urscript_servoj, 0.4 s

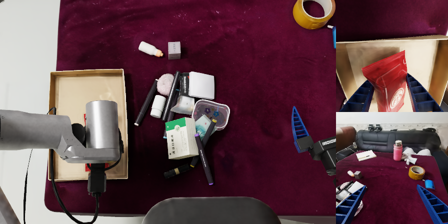R joints 28 -8 -31 -131 98 -50 33, 343 -322 246, 94 24 -26, 25 -97 -1, 102. L joints -78 52 -103 -111 -114 -68 3, 280 205 47, -1 22 -98, -3 98 22, 53. Camera 127 18 1151, 23 -1 -97, -2 -100 0
servoj([0.4872, -0.1382, -0.5472, -2.2951, 1.7039, -0.8667, 0.5813]) # right
rq_move(0) # right
servoj([-1.3665, 0.9134, -1.7952, -1.9381, -1.9920, -1.1868, 0.0532]) # left
rq_move(123) # left

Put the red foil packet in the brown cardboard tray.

servoj([-1.3083, 0.9034, -1.7534, -1.9153, -2.0250, -1.2103, 0.0736]) # left
rq_move(225) # left
